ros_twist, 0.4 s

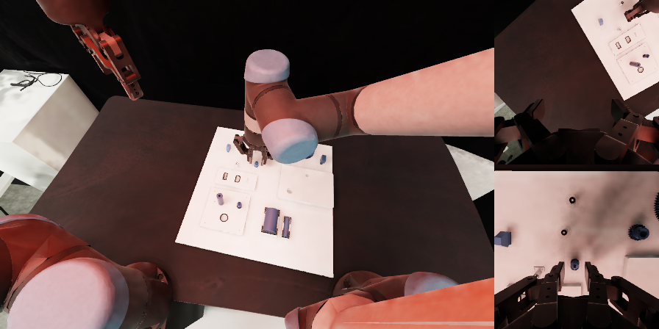R 353 -5 44, -1 0 -100, -17 -99 0, 27. L 332 248 309, 2 1 -100, -67 -74 -2, 85. Camera 26 23 548, 52 0 -85, 3 -100 2

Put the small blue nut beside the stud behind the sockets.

right_twist: {linear: {x: -0.001, y: 0.000, z: -0.024}, angular: {x: 0.00, y: 0.00, z: 0.00}}
right_gripper: {position: 0.027}
left_twist: {linear: {x: 0.000, y: 0.000, z: 0.000}, angular: {x: 0.00, y: 0.00, z: 0.00}}
left_gripper: {position: 0.085}
